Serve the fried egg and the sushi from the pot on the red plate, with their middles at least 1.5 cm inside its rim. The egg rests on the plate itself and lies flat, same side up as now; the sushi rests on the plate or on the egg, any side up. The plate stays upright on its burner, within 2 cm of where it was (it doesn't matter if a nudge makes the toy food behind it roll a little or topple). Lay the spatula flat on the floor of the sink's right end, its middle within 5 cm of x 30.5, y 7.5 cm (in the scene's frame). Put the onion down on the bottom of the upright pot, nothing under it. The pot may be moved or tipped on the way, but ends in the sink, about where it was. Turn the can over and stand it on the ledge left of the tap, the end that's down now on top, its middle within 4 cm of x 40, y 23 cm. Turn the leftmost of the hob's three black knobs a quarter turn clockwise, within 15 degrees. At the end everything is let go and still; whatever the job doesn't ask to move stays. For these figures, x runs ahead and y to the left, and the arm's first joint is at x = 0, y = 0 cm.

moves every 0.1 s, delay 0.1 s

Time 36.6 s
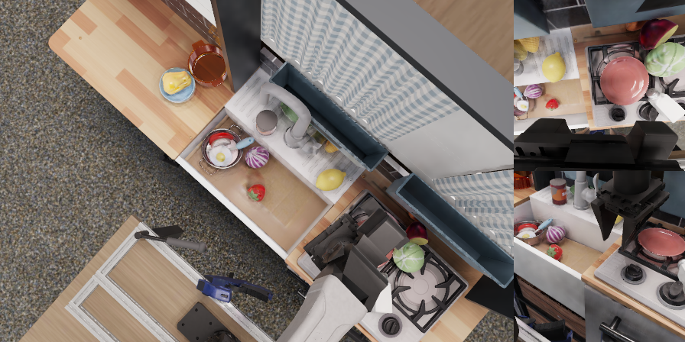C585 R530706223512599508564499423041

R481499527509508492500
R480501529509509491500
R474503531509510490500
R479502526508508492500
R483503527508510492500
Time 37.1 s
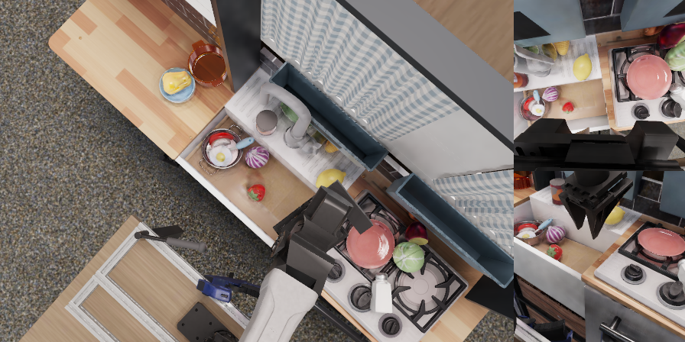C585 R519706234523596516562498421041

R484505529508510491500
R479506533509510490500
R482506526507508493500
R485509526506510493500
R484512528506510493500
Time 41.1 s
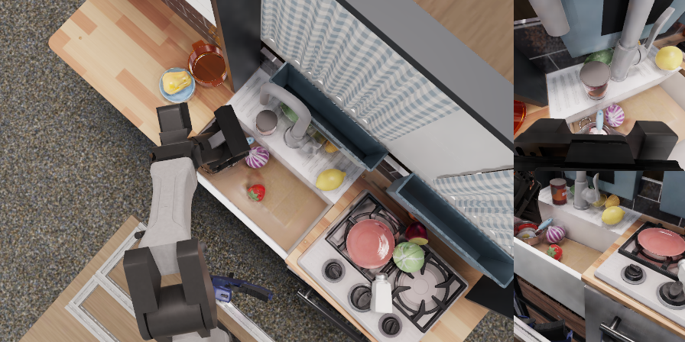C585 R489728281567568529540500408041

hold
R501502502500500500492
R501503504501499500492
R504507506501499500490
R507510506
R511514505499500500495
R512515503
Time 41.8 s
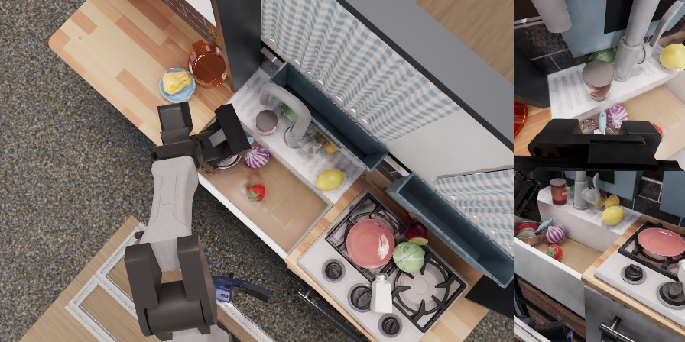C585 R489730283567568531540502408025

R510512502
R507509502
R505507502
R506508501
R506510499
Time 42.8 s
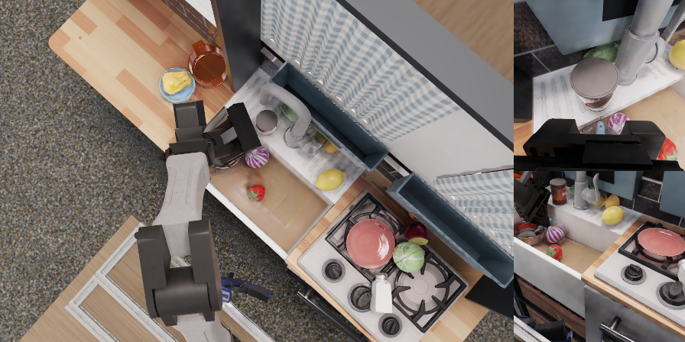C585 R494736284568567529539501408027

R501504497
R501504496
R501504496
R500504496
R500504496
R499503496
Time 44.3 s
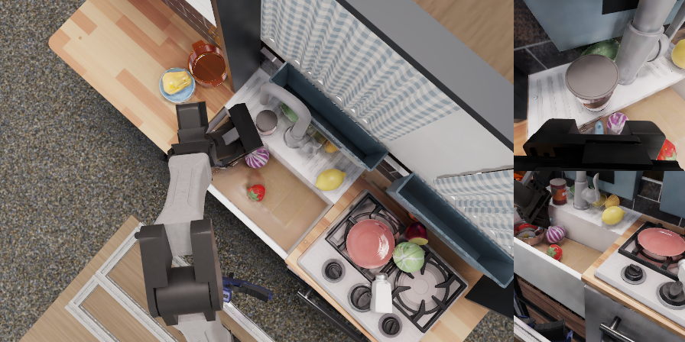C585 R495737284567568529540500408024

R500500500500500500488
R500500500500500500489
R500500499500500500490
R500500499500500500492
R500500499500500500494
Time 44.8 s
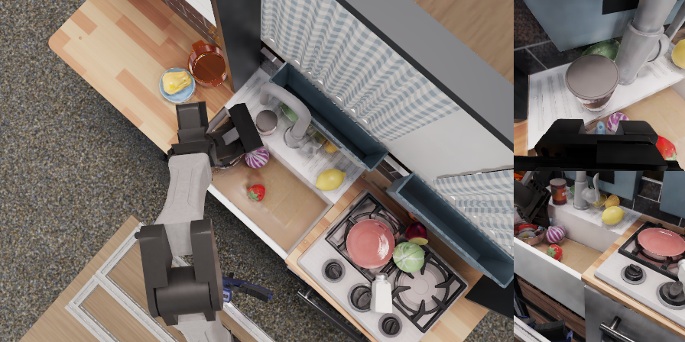C585 R495737284567568529540500408015

R500500499500500500494
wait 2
R500498502
R501496505
R500490505
R500484505
R500473504499500501490
R499462504
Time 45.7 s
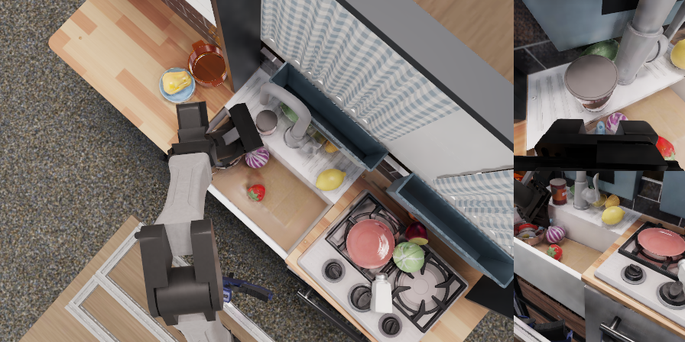C585 R495736283567569528539499408015

R498448504501499502490
R496435503502498502490
R498432499503494502490
R501434494503491502490
R507446487501486502490
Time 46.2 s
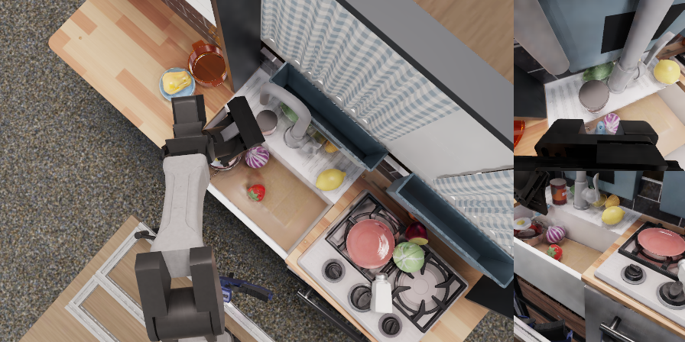C585 R494722282565570529542499409015

R512458480499482501490
R515469479498477500490
R516472484500473500490
R516471490502470500490
R516468494504469500490
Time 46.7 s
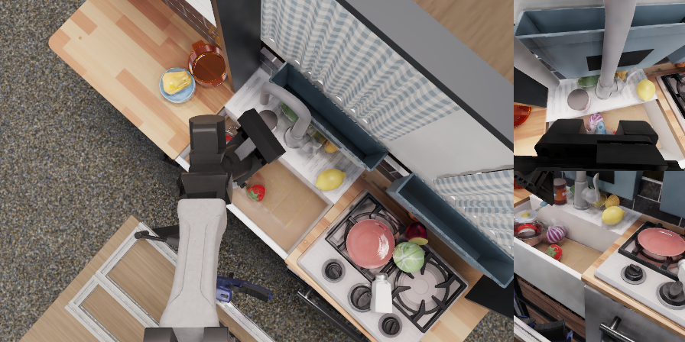C585 R501710271555574538560496420015

R517468497505468499490
R517471497505468499490
R518474496505467498490
R518477495504467498490
R518479495504466498490
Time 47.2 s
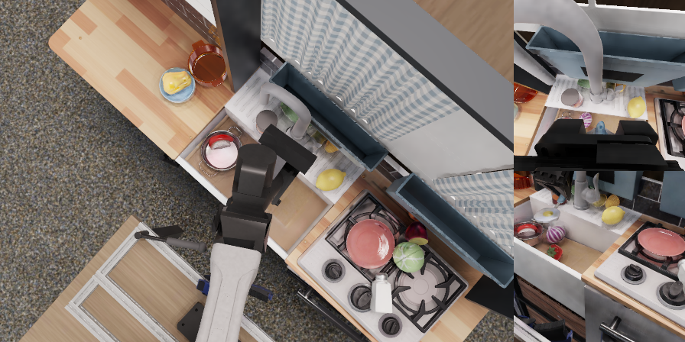C585 R511704265538575554583499444015

R519479496504466498490
R519479495504466497490
R518479493504465497490
R515478492504464497490
R514476492504464498490
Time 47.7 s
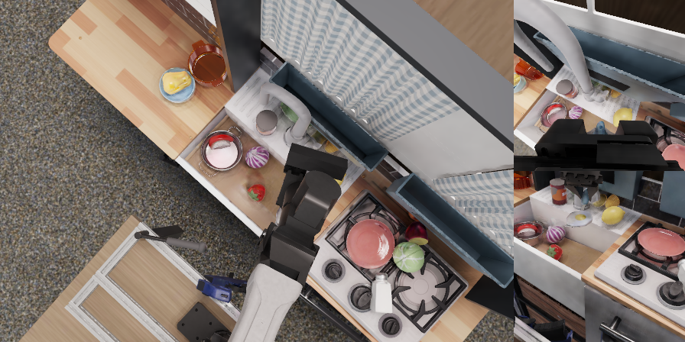C585 R523702259516575564597501474015

R513478492504464498490
R513484490502463498490
R513492488502463500490
R514495486502464501490
R517492491506465501490
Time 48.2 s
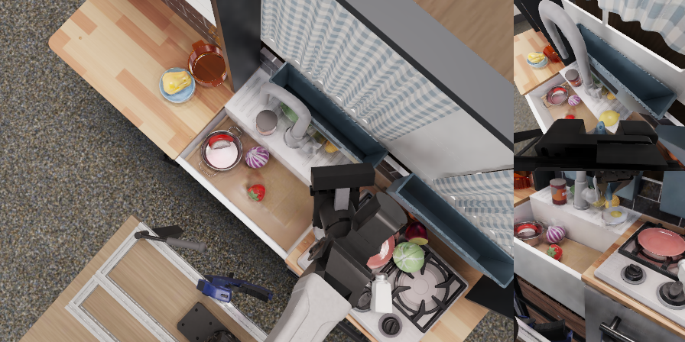C585 R534698254491573568599501512015

R518489496509466501490
R520485502515473502490
R520484504519480503490
R514484501522489505490
R511483500524496507490
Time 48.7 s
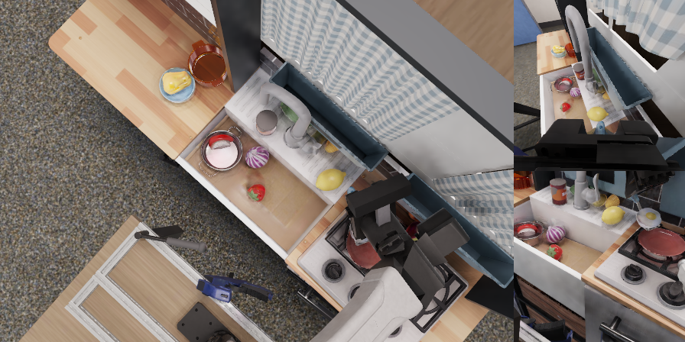C585 R546697252469563571592501540015

R507481499524500507490
R505483498524502508490
R504484497523502508490
R506482498523502506490
R507481498521502504490
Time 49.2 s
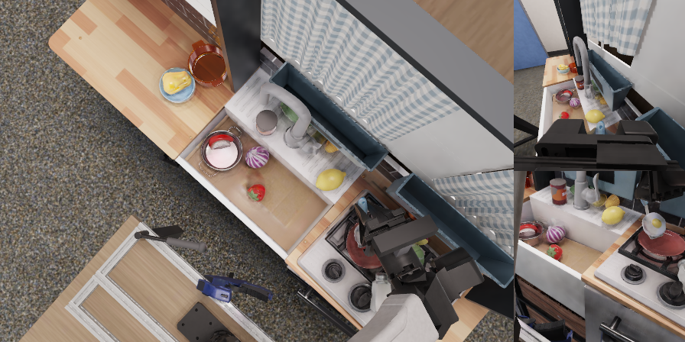C585 R549695248466539585593502536015

R505485498518502503490
R504487498515501503490
R504489498512501502490
R505490498511501501490
R504494498508501501490
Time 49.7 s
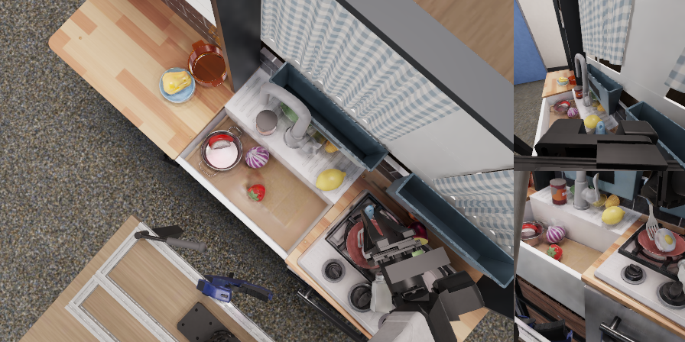C585 R551692245469522592595501532015

R504496499506501501490
R504496499505501501490
R503497500504500501490
R502497501
R501497502
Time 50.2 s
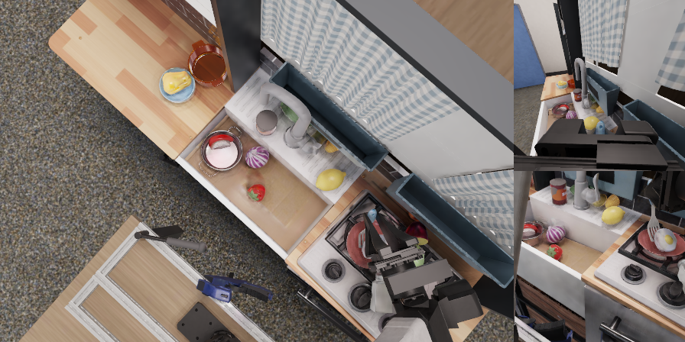C585 R552692244470516594595501530015

R501496502
R501495502
R501496502
R501496501
R502497501
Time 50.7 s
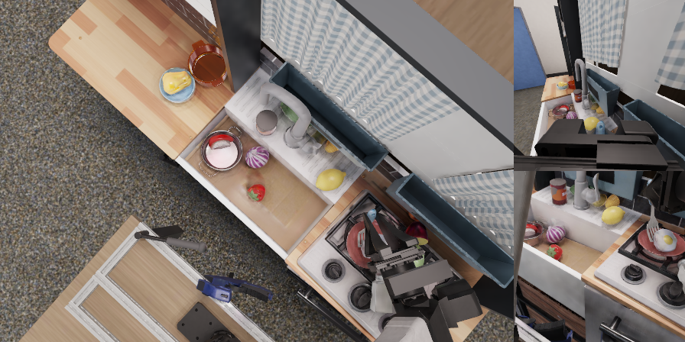C585 R552692244470514594595502530015

R502497501
R501499501
hold
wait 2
R499500503
R497499506
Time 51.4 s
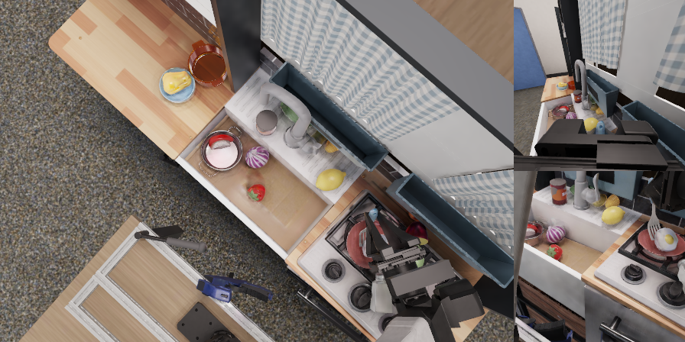C585 R553691244470514594595501531015

R495498510499500499490
R492496514
R489490519497499496490
R489486521495499494490
R485489519489499492490
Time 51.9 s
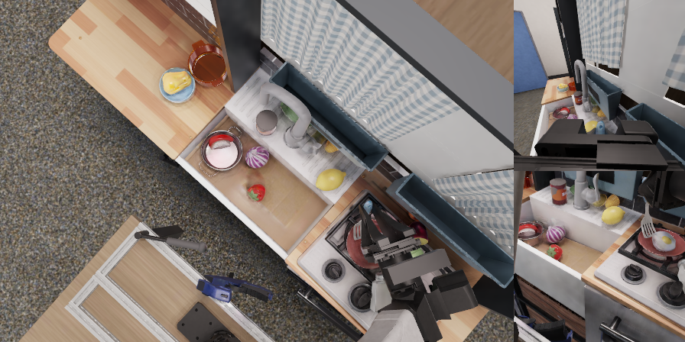C585 R550692249468514594595504532015

R479496516484499491490
R473504512478499490490
R469509508475500489490
R468514504473500488490
R467519500472501487490
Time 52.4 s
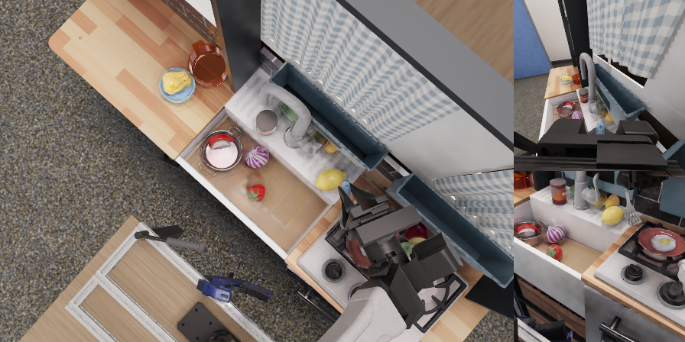C585 R539692257463535586592501539015

R468526497472501487490
R468532494471501487490
R480527490478502490490
R483530489479502490490
R483533489479501489490
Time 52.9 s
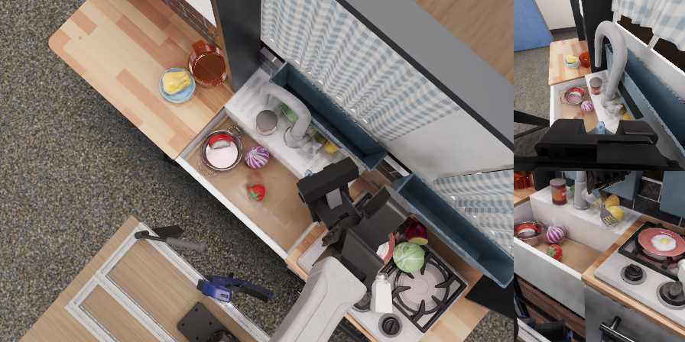C585 R525699260464562570589500545015

R485531490482500490490
R482536492482498490490
R484542491481499490490
R487544490481499491490
R489547491483499490490
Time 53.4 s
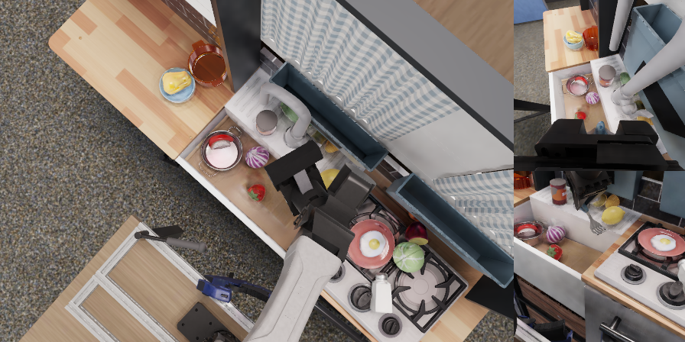C585 R517710260468578554586500550015

R493547492485499489490
R497542493488500490490
R501541495491501491490
R504537496494502492490
R506534497495502493490
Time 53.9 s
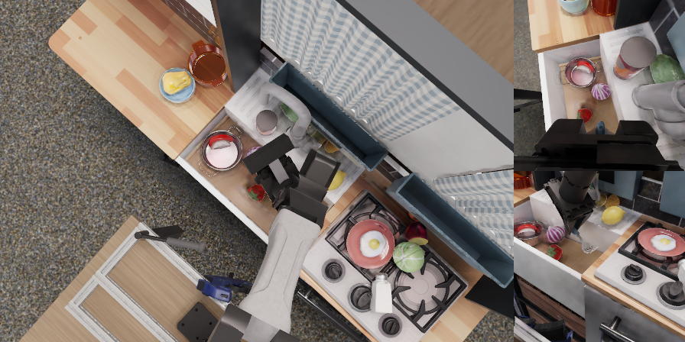C585 R512726258472588539584503554015

R505528497496502494490
R504523498498501494490
R504519498499501495490
R503517498498501495490
R502516498498501496490
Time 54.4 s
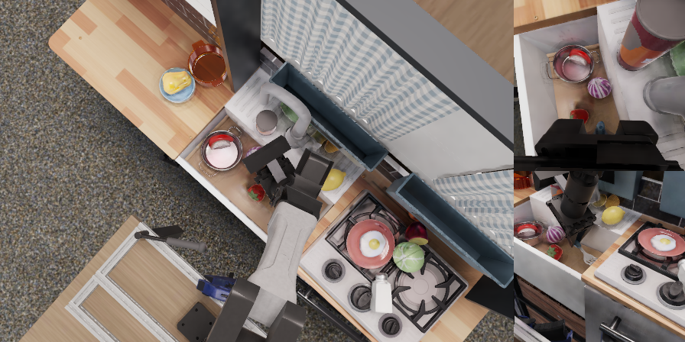C585 R513735258475590536584502554015

R501515496498501496490
R501513496498501497490
R501513495498501497490
R501514496498501497490
R501511496498501497490
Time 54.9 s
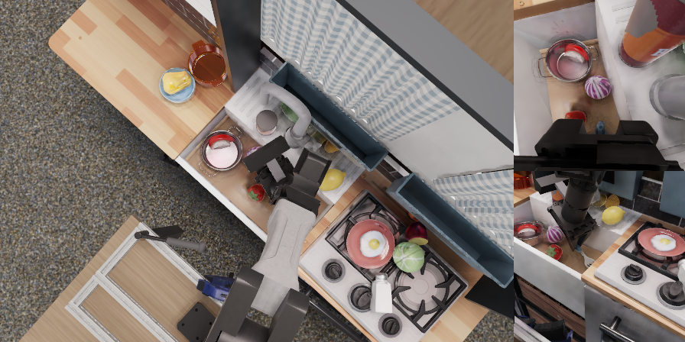C585 R513739258477591536584501554015

R500508495498501498490
R500506495
R500505495
R499505495
R499505495
R499504495
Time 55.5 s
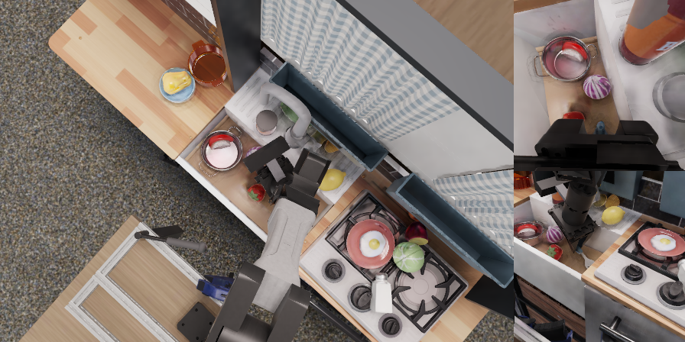C585 R514740258477591535585500553015

R500503497
R501501498
hold
hold
hold
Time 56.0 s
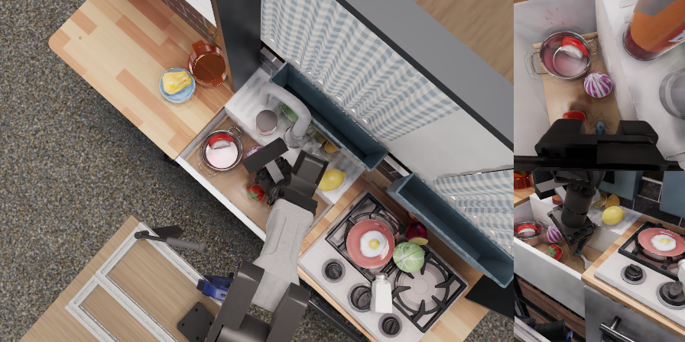C585 R514741257479592534585500553015

hold
hold
R500500500500500500514
R499500500500500500514
R500500500500500500512
hold
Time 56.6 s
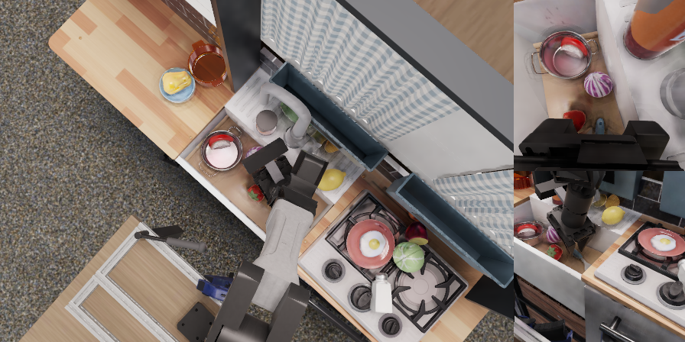C585 R514741257479592534585500553030

hold
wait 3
R501496504
R502492507
R502481506
R501471506
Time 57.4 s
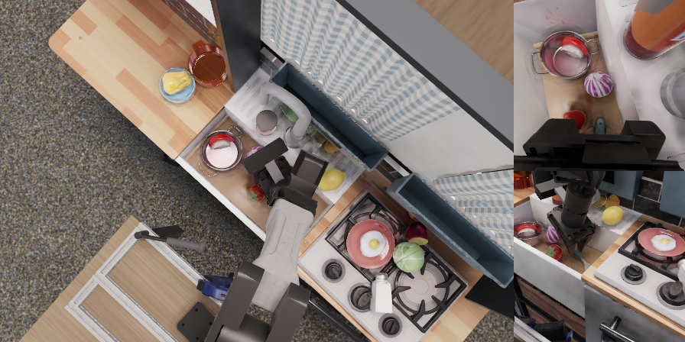C585 R514741257479592534585500553027

R494462507502502501500
R487454509504504501500
R476454514507507502500
R469459517508510504500
R471470513506510505500
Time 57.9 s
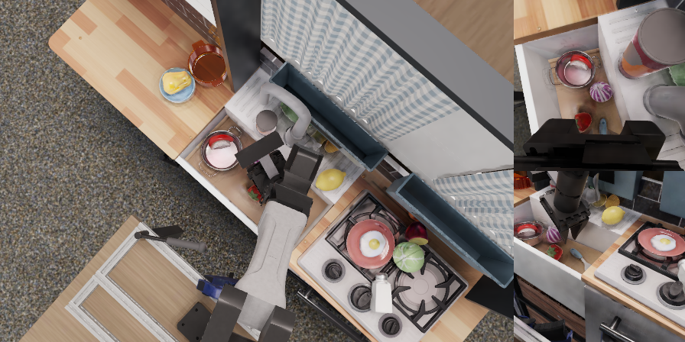C585 R509730260479590537586500550027

R469482512506512506500
R466489514507514506500
R466490517508514505500
R467491524509514504500
R473491529511514503500
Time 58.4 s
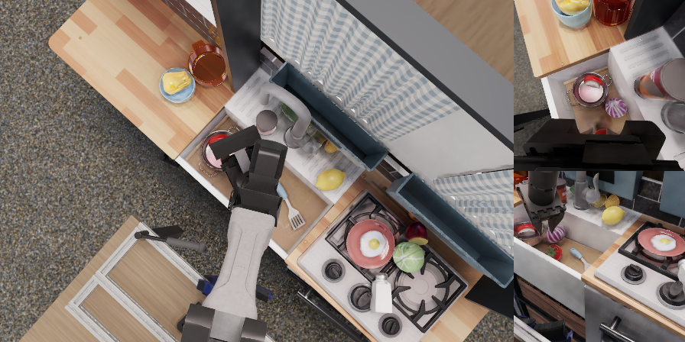C585 R494727263478588543591504540027

R478493529511514503500
R484495522509512502500
R489498519507510502500
R491502516506508502500
R492504513504506501500
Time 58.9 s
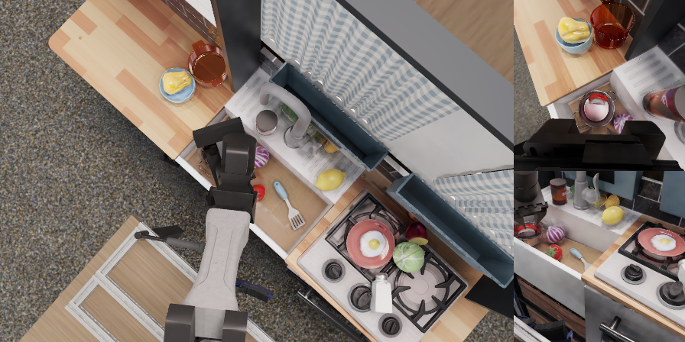C585 R485727271482583553596502529027

R492506509503505501500
R493505508502504501500
R494504507502504501500
R495505507502503501500
R495506506
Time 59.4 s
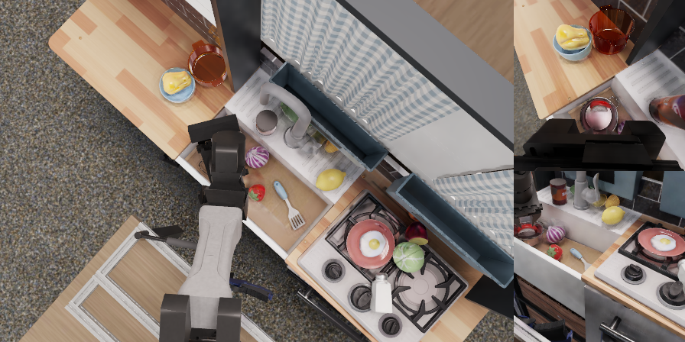C585 R482728274483581557597502525027

R497506505
R498505503
R499503502
hold
hold
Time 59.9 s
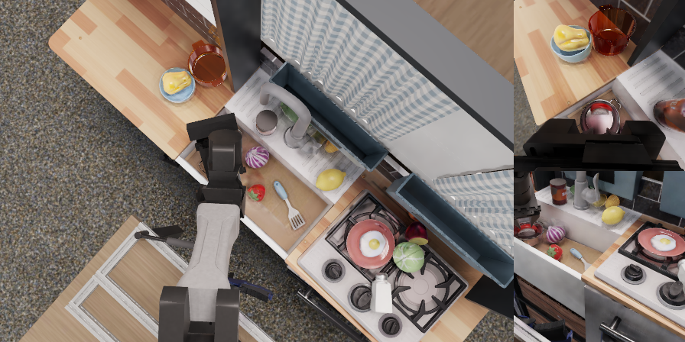C585 R481730275484580558597503523027

hold
hold
hold
hold
hold
R500502500500500500526
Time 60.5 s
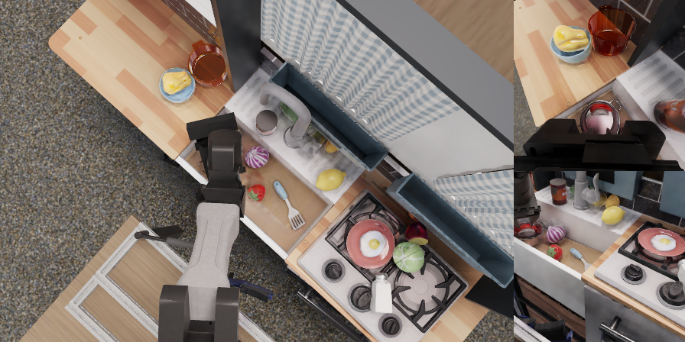C585 R481730275484580558597503523027

R499505501500500500526
R499510505500500500515
R498515508
R497517510
R497513514501499500500
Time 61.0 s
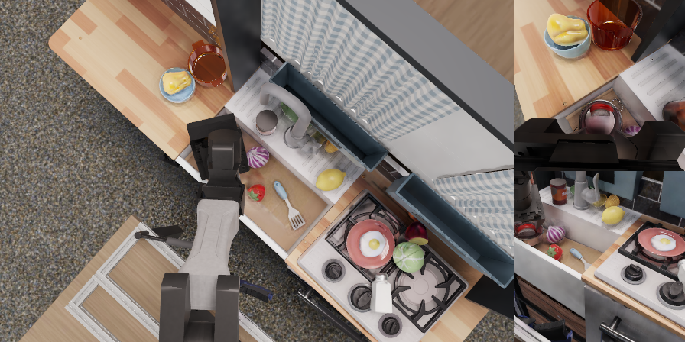C585 R480735275484581556597503523054

R497507515
R497508513
R498505510
R497505510
R497506509
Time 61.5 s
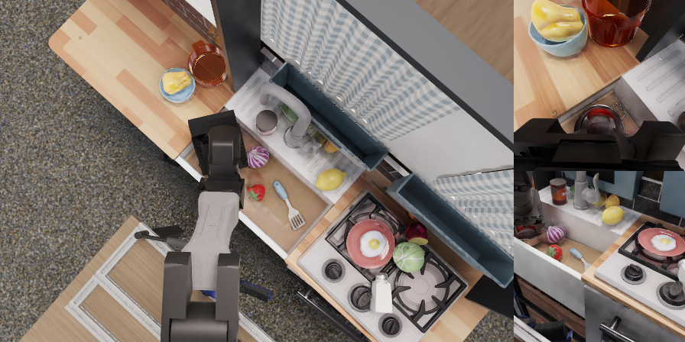C585 R480739279484580557597503523052

R497504507
R497505506
R497505506
R497504505
R497502504
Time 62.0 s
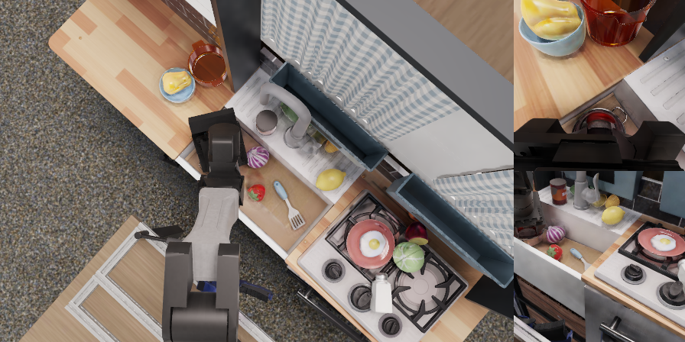C585 R480742280484580558597502523052

R497499504
R498499504
R498499503
hold
hold
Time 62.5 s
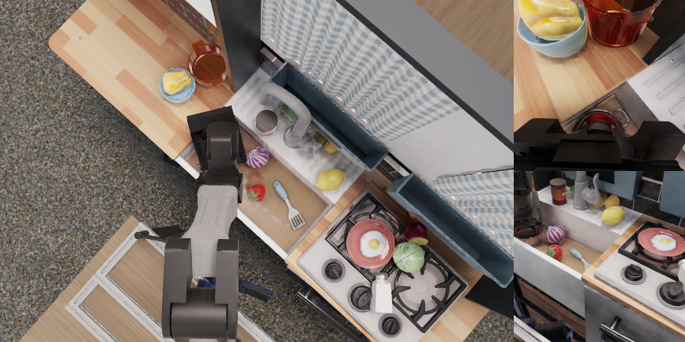C585 R479742281484580558597502524052

hold
hold
R500499500500499500493
R500499500500499500493
R500499500500499500487
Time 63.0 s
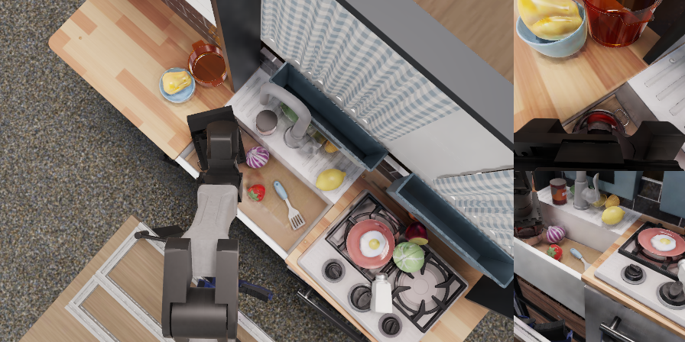C585 R479742281484580557597503524049

R500499500501499500487
R500499500501499500493
R501499500501500500487
R501499500501500500493
R501499500501500500493
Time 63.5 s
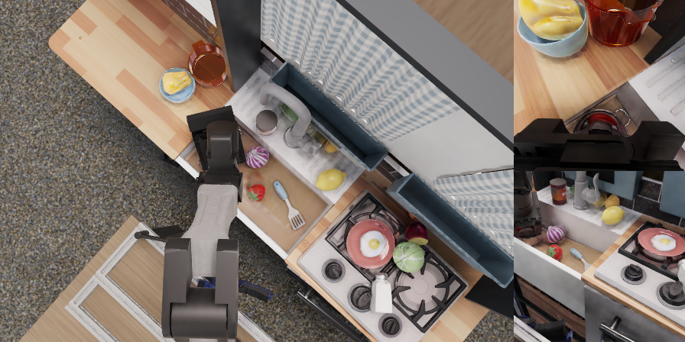C585 R479742281483580557597503524045

R501499500501500500493
hold
R501498502
R501496504
R502487502
R504479500
R505462497
R506447496
R514438491501501499490
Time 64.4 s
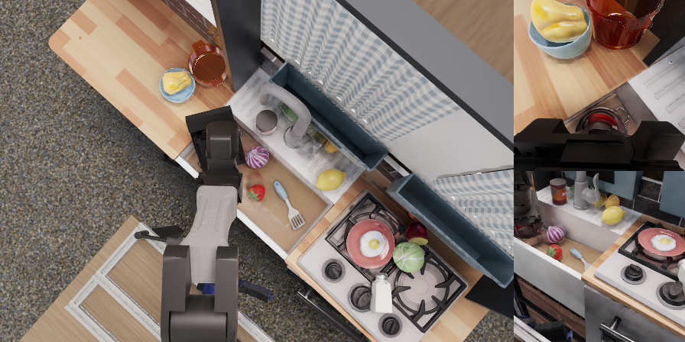C585 R479738280482581556597503526045

R520438485
R532446475497500499490
R541454467495499499490
R541464465494498499490
R537471466494497499490
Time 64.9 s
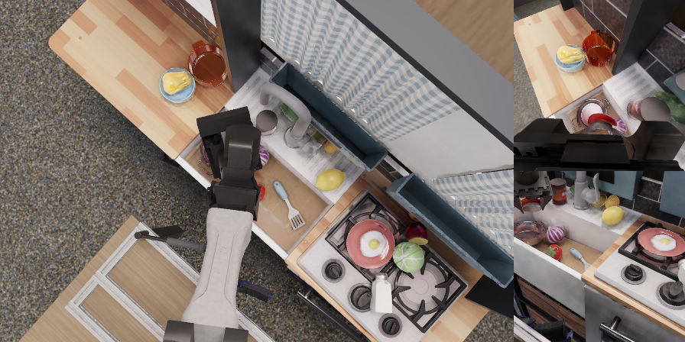C585 R490717274484580558597502524045

R530474470495495499490
R519480479496495499490
R521479480497495499490
R525478479498496499490
R532476476499497499490
